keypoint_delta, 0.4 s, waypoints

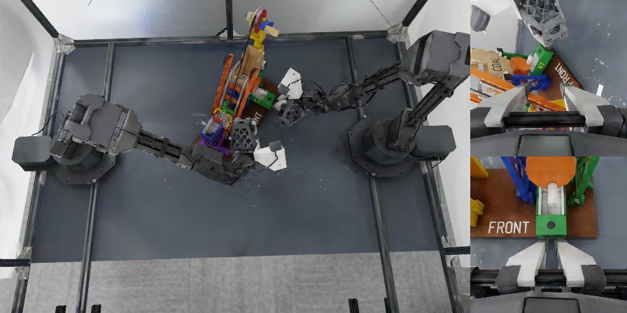R 122 933 471, -62 70 35, 50 1 87, 10. L 37 853 353, 29 53 80, 19 79 -59, 48. Camera 968, -1 95 30, 100 1 0

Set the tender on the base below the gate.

R460500522499501495504501503 L500500500499497503501504497
